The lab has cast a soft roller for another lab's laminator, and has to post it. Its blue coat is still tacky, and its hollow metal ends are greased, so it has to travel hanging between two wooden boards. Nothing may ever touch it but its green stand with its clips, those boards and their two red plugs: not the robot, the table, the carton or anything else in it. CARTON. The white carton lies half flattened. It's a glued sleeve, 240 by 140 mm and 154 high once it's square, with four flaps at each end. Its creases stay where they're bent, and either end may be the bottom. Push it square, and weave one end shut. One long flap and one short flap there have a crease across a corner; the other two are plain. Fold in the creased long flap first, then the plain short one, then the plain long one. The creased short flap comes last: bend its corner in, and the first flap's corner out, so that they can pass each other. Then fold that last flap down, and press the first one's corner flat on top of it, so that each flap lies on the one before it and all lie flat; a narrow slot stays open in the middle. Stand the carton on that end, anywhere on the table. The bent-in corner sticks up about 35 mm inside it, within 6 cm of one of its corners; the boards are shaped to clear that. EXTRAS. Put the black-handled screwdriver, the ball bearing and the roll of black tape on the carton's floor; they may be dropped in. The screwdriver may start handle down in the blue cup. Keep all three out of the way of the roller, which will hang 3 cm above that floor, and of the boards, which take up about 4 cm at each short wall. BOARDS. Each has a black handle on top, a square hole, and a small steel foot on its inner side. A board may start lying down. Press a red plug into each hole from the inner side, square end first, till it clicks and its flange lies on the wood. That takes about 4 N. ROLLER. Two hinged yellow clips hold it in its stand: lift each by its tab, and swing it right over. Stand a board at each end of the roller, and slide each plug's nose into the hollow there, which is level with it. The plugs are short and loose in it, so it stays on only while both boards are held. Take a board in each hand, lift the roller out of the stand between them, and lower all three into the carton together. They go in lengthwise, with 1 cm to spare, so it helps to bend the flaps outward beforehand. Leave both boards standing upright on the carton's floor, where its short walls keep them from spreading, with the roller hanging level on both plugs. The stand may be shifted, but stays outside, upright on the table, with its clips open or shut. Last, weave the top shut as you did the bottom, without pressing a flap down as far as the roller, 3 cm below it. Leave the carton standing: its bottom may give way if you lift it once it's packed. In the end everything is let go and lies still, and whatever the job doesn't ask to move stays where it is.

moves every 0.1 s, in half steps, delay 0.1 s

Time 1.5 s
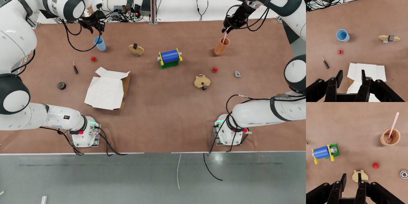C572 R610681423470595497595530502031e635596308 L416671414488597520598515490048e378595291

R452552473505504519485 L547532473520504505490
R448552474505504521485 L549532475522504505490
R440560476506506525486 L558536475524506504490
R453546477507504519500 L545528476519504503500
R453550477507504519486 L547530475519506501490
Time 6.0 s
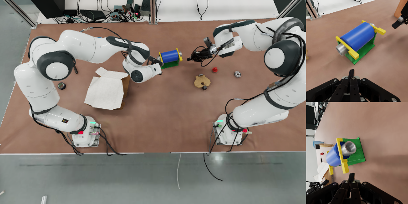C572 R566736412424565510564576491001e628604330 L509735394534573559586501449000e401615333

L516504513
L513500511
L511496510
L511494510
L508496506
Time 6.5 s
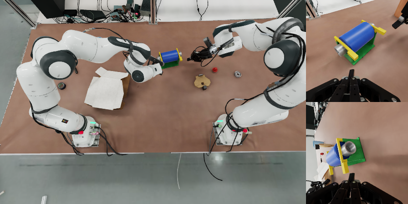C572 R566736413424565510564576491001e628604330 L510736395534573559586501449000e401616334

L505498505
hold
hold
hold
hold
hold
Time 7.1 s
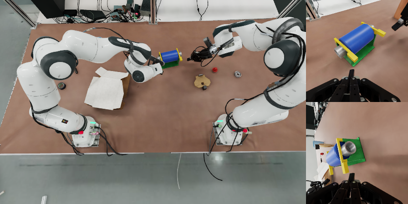C572 R566736413424565510564576491001e628604330 L510736395535572560586501449000e402616334

hold
hold
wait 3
R484518500 L510516514
R466534503 L519532526
R453546504 L527544534
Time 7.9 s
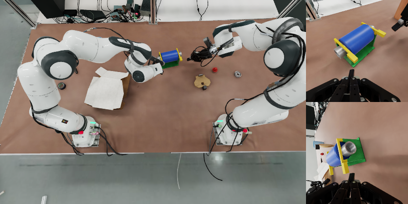C572 R565737413424564511564577491001e627605331 L511736397535572561586501449000e403618335

R447552503 L530554536
R448552507 L530556536
R451548511 L528552536
R468532510 L522534528
R482518509 L517518516
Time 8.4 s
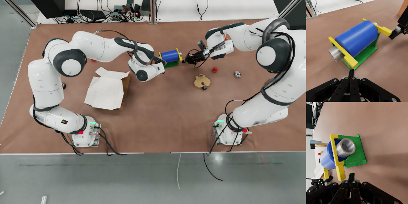C572 R556745413424565510564576491001e624609337 L515746403534572560587500450000e406625341

R494490508 L510486506
R499466504 L506462500
R500444506 L502438500
R501428504 L498422499
R498408509 L491404506499502502500
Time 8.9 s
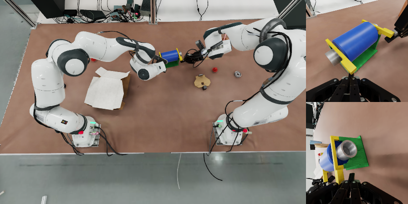C572 R554743415424564511563577492001e624609337 L517743405535571561587500451000e407626342

R497396513495500497499 L485392514
R492390525493500489499 L478388528491504504500
R486390535494500483499 L471390540487504507500
R480402551492500477499 L467402556482504511500
R477414564493500473499 L468412568482504509500
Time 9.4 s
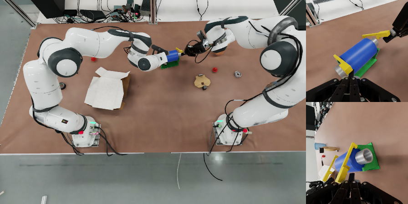C572 R553726422428569510568573492001e624605331 L516726412532575558587501451000e402621339

R476434574493502473499 L472430575482504509500
R478452584493502473499 L475446579482504509500
R486474568495504479499 L482466558486504508500
R486496576494504477499 L489484561483504506500
R486510582492502475499 L492498566481506507500
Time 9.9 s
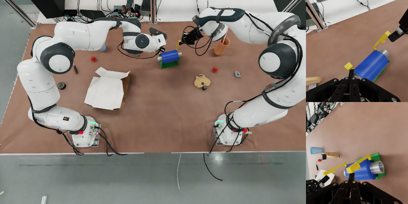C572 R547715434438578510578563491001e622606331 L510715427528581553588502452000e397621342

R489514571493502479499 L496502557481506505500
R484522574491502480499 L496510563481506505500
R487528569491502480499 L497518561482504503500
R490530567490502478499 L498520556482504503500
R495522551492502484499 L504514538486504502500
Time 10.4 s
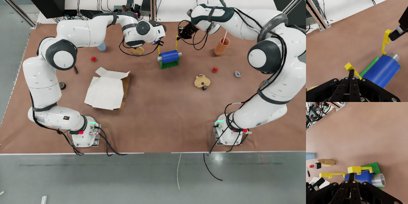C572 R544717447447585509584553490001e617612339 L507718439523586546588503452000e397627347

R496524542493502487499 L506514530487506499500
R503524534493502489499 L505512521489506499500
R507524529493502489499 L504512517491506498500
R508522525494502491499 L502510516491506498500
R508518523494502491499 L503508514491506498500
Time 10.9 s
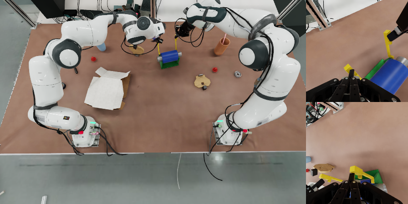C572 R541721453450586508585551490001e614618345 L507721445523587544587502452000e398633351

R509518520494502491499 L501508512491506498500
R509516518494502491499 L501506512491504498500
R509516518493502489499 L501506510492504500500
R510514514493502489499 L502504508494504500500
R511510510494502491499 L505500503494506500500
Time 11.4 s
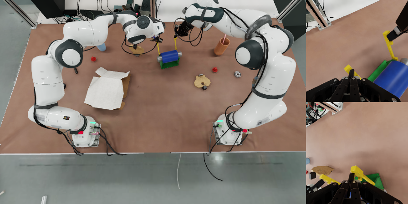C572 R541723456450586508586550489001e613621348 L506724448522587543588502452000e398636353

R512508505494502491499 L506498499493506498500
R515506502494502491499 L505496497494506500500
R515504500494502491499 L505494497494506500500
R516504500496502491499 L505494495494506500500
R516504500496502491499 L505494495493506498500
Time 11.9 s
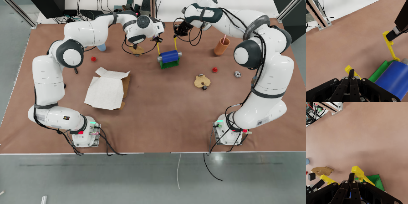C572 R541724457451587507586550489001e613622349 L506724448522588543587502451000e398637353

R513502501496502493499 L505496495493504498500
R510502499495502495499 L505496495493504498500
R510502499495502495499 L505494495493504498500
R510502499495502495499 L505494495495504497500
R510504499497502495499 L505494495495504497500
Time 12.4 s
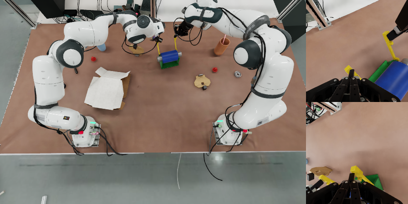C572 R541724457452587507587549489001e612622349 L506724448522588543587502451000e398637353

R510504499497502495499 L505494495495504497500
R510504499497502495499 L505494495495504497500
R510504499497502495499 L505494495495504497500
R510504499497502495499 L505494497496506499500
R510504499497502495499 L503494497
R508502500 L503496497
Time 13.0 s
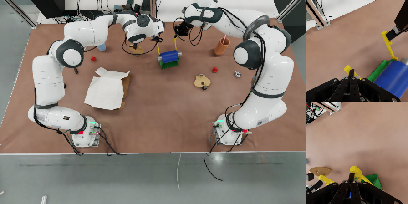C572 R542724457453588507587548489001e612623349 L506724448523588541587501450000e398637353

R504500501 L501498498
L501498498
L501498498
L501498498
L501498498
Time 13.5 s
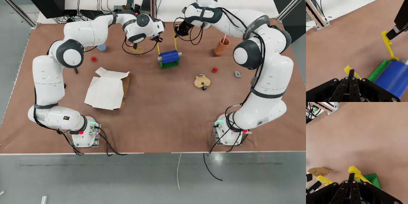C572 R542724457454588506588547488001e612623349 L506724448523588541586501450000e398637353

hold
hold
hold
hold
hold
hold
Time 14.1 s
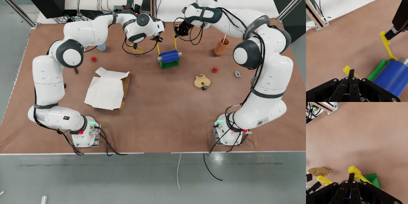C572 R542724457454588506588547488001e612623349 L507723448524588541586500449000e398637353

hold
hold
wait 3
R504468499 L496464493
R510436499 L493426487
R521412493500500498499 L480418462496494509514
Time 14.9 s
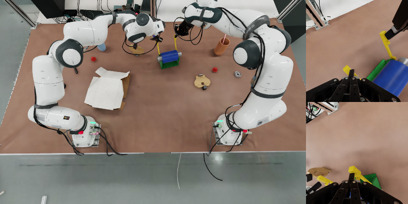C572 R542723457454589506588546488001e613622348 L507721447525589539586498449000e398635353

R533396483499500496499 L462422440492490518500
R537402476499500494499 L454438427492488525500
R545412468498500492499 L449466414491488529495
R552426460500500492499 L445492407491486531494
R558436454500500492499 L442508403491482531494
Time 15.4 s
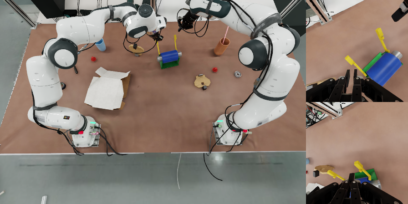C572 R548706457457590506589543488001e615617344 L503712436512594533588505452008e397629348

R547458457499500494499 L453510430495484522500
R551460450499500494499 L451508430498482523504
R554458447498500492499 L445508430498480525500
R562450443498500490499 L438508419499478529500
R549458450499500494499 L450500441502482522500
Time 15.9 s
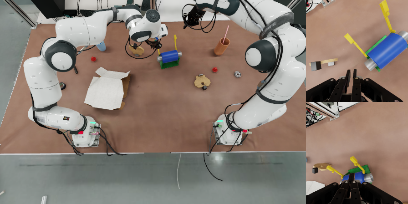C572 R557698453462593505592538487001e618612339 L497716421496597525589515457012e400625344

R533472459 L449498439504482524505
R518488466 L444498436505482526505
R511502470 L437504425504478530505
R508504475 L449500445506482523500
R507502478 L448498443506482525505
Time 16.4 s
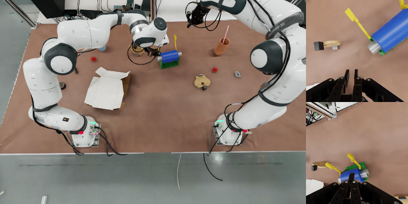C572 R560694450464593505592537487001e620609335 L492718407479596521588527462017e403622340

R507500478 L445498440507482527500
R505498480 L438502429507480529500
R505498480 L450498449510482522500
R505498480 L449498445510484524500
R505498480 L446498442511482526500
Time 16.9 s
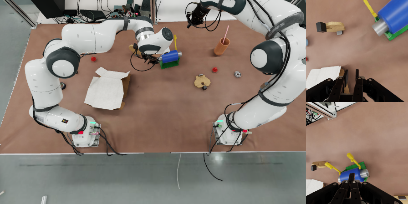C572 R560694450464593505592537487001e620609335 L486721395464592517585540466022e407622337

R505498480 L439498431512480530500
R505498480 L452496450512484524500
R504496484 L453498446514486523509
R502496491 L450498443513484526509
L443502432514482529508
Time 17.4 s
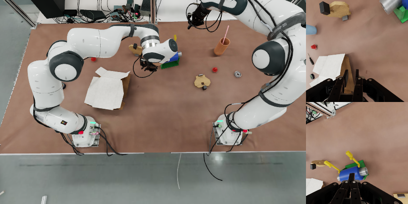C572 R561694448464593504592536486001e620608334 L480722381449585514580553471030e411622334

L453500452514486523500
L456504449514488523500
R499502502 L454508444515486525500
L450510432516484529500
L461510452516488523500
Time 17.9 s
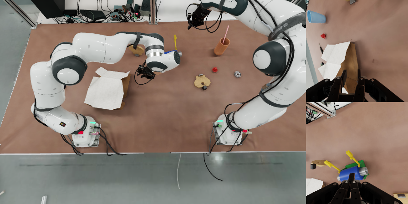C572 R561694448464593505592537487001e620607333 L473723368434574512571567476030e415622331

L462514450516488523500
L459514444517488525500
L452514434518486530500
L463512454516490523500
L465514451519492524500
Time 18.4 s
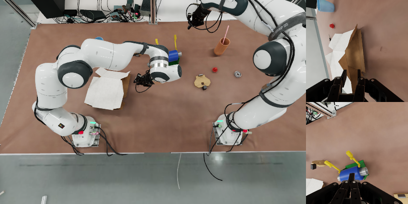C572 R561694448463593505592537487001e621607333 L467725355422562512559578480030e420625329

L461514446519490524500
L454514433520490530500
L463512454520492522500
L466512455520494522500
L467510459520494520500
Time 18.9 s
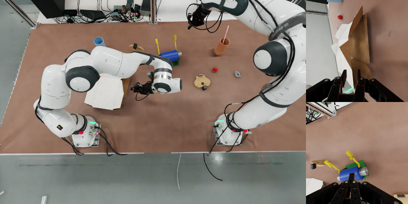C572 R561694448463593505592537487001e621607333 L462728343414549513547587484030e426629327

L465506459520494520500
L468508465519494518500
L474506480518496512500
L471508493518496508500
L469506502518496506500
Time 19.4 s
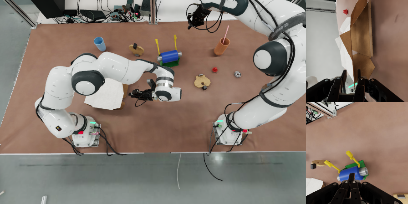C572 R561694448463593505592537487001e621607333 L458730335409540513538591487030e429632325

L466504505517494504500
L467504507516496504500
L467504507515496502500
L466506505515496502500
L466506505515496502500
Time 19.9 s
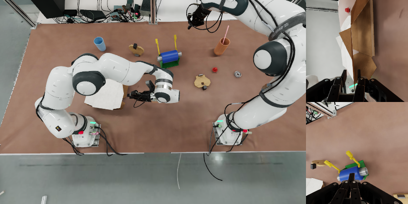C572 R561694448463593505592537487001e621607333 L455731334408537513535593488030e430633325

L470504506516496500500
L475504508516496500500
L480502509516496498500
L484500510514496497500
L485500512514496497500
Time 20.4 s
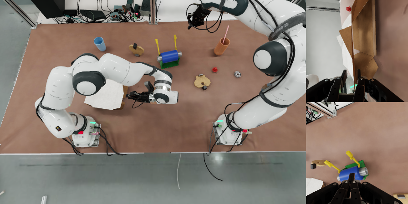C572 R561694448463593505592537487001e621607333 L453731334407535514533594488030e430633325

L485500512514496497500
L485500512514496497500
L485500512514496497500
L486500512514496497500
L486500510512498497500
L489498507510498498500
L493496504507500496500
L497494503507500496500
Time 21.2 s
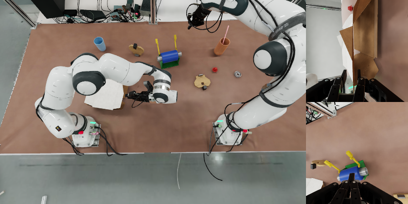C572 R561694448463593505592537487001e621607333 L452732335407534513534594492030e429632325

L497494503505500497500
L497494503505500497500
L497494503505500497500
L495496503505500497500
L495496503505500497500
L495496503506500499500
L495496503506500499500
L495496503506500499500
L480502503505500497500
L468508504505498497500
L452512506505498497500
L442514509
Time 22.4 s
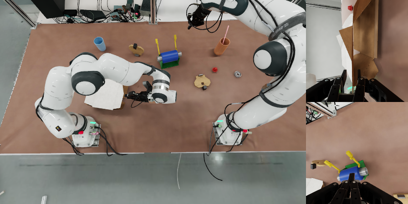C572 R561694448463593505592537487001e621607333 L449733335407535513535594494030e428631326

L435516511
L433518511
L437516510502500501500
L443512511503500505500
L455508510506502515500
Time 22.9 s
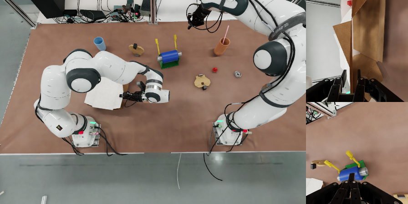C572 R561694448463593505592537487001e621607333 L438737336406534511533594494030e425628327

L465506509507504521500
L471506509509504527500
L478508510508504533500
L484512508508506533500
L490516511508506531500
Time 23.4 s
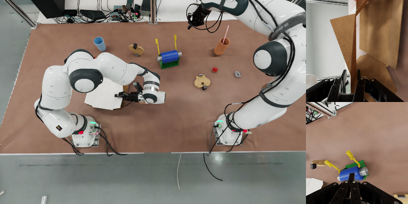C572 R561694448463593505592537487001e621607333 L430737336403520511520598496030e427631328

L499516513507506527500
L500514516507506527500
L501512520506506525500
L501510520508506525500
L507510519506506517500
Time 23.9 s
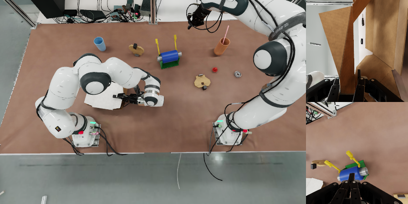C572 R561694448463593505592537487001e621607333 L426738336401505511504600498030e432639329

L511510518505506511500
L513508519506506507470
L513504519505508505470
L513504519505508505471
L513504517505508505487
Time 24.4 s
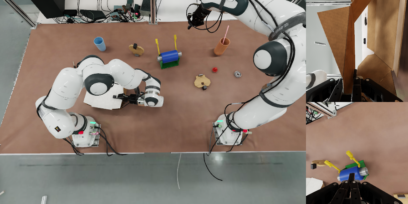C572 R561694448463593505592537487001e621607333 L426739336401501511501600498004e433642329

L513504517505508505500
L513504517505508505500
L513504517505508505500
L513504517505508505496
L511504512503506503496
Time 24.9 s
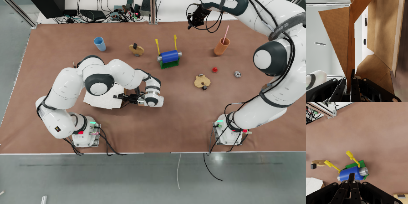C572 R561694448463593505592537487001e621607333 L427739337401501512501600499004e434642329

L508504506
L505502503
L503500503
L501500504
hold
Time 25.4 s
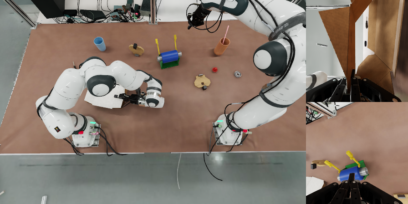C572 R561694448463593505592537487001e621607333 L428740338401499514499600500004e435644328

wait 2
L503462497496500499496
L508424492490498501496
L516390481481496499496
L522366472474494496496
L528358458465492492496
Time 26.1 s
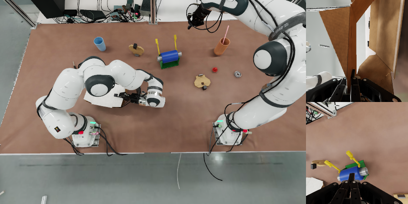C572 R561694448463593505592537487001e621607333 L430730337401497514496600495004e433640327

L528360449457490493496
L528374441450488492496
L529388437445486494496
L533404436441484495496
L535414435439484495496
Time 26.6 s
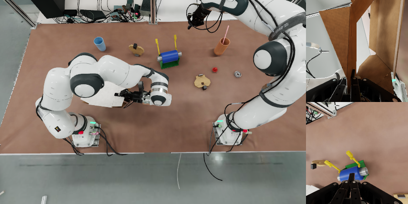C572 R561694448463593505592537487001e621607333 L438708328401503510500595469004e429629322

L539424436439484495496
L541428436439484495496
L543436435439484497496
L545444435439486497496
L548456436437486498496
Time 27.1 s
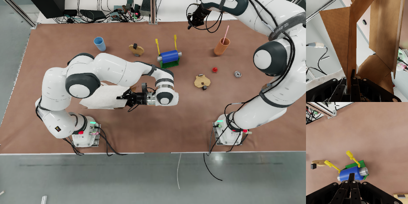C572 R561694448463593505592537487001e621607333 L446696317400506501505579439004e429628321

L550466436437486498496
L551478435435486498496
L553486435435486498496
L555492434435486498496
L558494436436488500496
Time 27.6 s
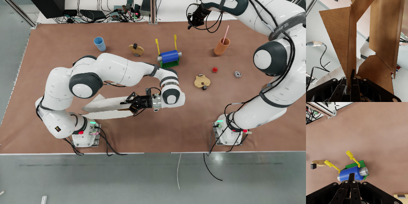C572 R561694448463593505592537487001e621607333 L454692306401507492511554416004e432633322

L560494435436488500496
L560494435435488498496
L562496435434488499496
L560496435433486497496
L553508443441488497496
